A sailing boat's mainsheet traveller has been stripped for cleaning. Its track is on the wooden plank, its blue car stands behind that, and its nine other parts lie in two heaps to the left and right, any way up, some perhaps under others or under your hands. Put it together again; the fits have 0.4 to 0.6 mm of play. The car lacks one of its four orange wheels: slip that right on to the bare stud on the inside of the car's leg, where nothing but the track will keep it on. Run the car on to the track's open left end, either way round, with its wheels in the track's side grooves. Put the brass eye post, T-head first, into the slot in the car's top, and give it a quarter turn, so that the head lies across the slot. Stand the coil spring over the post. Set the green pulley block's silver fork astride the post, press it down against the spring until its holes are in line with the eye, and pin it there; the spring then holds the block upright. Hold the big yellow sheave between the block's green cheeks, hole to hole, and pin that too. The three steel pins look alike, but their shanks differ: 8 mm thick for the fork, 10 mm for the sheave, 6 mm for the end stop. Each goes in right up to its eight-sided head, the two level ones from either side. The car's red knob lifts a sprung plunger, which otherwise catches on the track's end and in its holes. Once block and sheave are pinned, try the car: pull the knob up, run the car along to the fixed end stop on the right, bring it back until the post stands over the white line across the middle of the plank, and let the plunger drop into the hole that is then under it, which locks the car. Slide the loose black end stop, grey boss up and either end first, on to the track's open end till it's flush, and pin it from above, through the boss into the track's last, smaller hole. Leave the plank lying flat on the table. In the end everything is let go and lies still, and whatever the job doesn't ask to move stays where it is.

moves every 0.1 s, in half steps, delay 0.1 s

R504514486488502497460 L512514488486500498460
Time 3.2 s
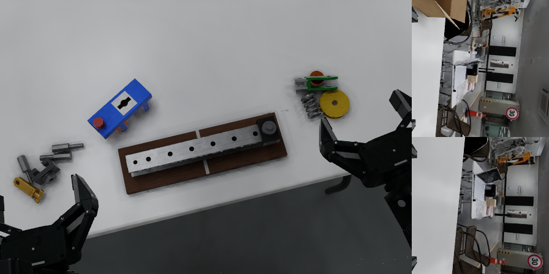C574 R551657311466520592593496536107e593625179 L442652283479504598597491521107e476622153

R507530475477506494460 L523528475469502496460
R512546455460510490468e530486483 L540540457450504494468e461466442
R515562439446514488488e533488491 L549550446435504492488e443466447
R516562432443510485500 L563552441433508493500
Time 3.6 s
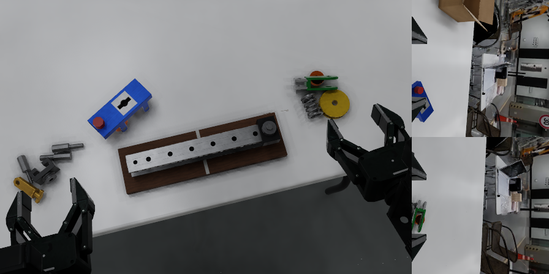C574 R554669302475549584596499529067e593624178 L448663275481541589597495523067e473619148

R513560433442512486500 L559548444434508491500
R514550447450512490500 L553542452440506492500e474524537
R511540461460512492500e487522542 L544532463446504493500e481538560
R512530475471510491500e501516540 L531522477462504496500
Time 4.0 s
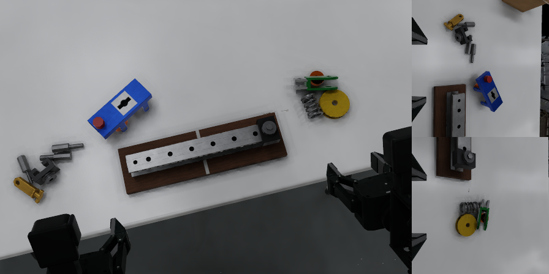C574 R557682288486579559598502521067e591626180 L460675261488579560598499520067e469620150

R513520486482504492500 L519508493478502499500
R507510494490502498500 L512504499489500499500e497514525
L504496506e490504511
R503498503 L495500502
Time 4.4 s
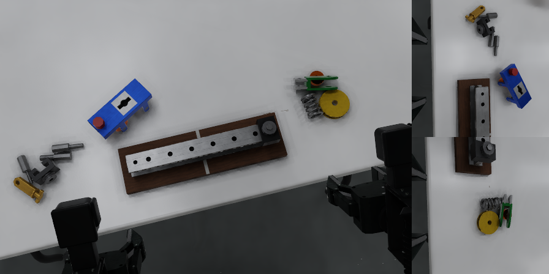C574 R558684286489585552598500520067e590628185 L463676261489585552598500520067e469624157

hold
hold
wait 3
R495500529505504498537 L476510513505512498518
R491500558510508498537 L452522526509524495518
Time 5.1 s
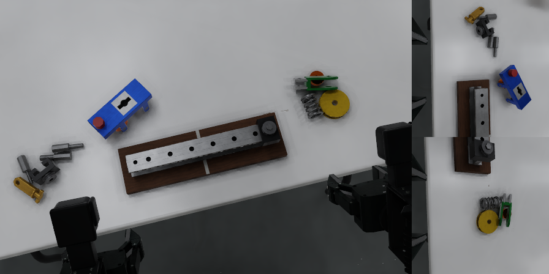C574 R559684288491584553598499518077e589629187 L462677262493584554599498517072e461623157

R481498597518510499526 L408538541513540500512
R478498624523512498509e491520582 L389546554519552498500e317444523
R473506633523514498500e494518594 L369552554517556501500e333438542
R479516636524514496500 L370554552517556501500
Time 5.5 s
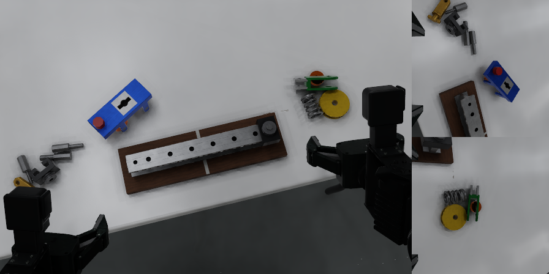C574 R555685311498575566600496508104e585632199 L443685273517575564598494481084e436617162

R479536616521510499500 L384550550516550499500
R478552596516508499500 L393548545514544498500
R482550562510506498500e503498565 L421534538512532499500
R483538541e516496556 L442522530506520501500
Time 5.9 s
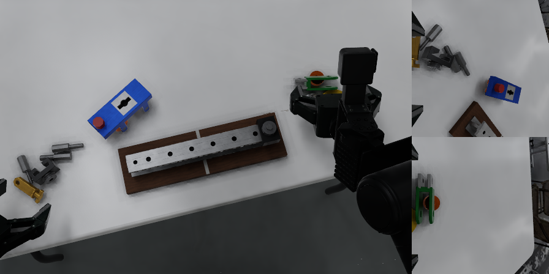C574 R551693330504567575600496499104e582633213 L422694282540567562586496450084e423613176

R501520521 L476508518504510500500
R499504506 L494502508
L506504501
L506504501
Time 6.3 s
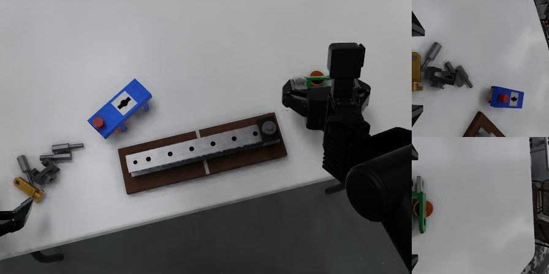C574 R551695333504566575600494500104e583633219 L419694284542566562584497446084e422614182

L506502501
L505502498
L504500500
hold
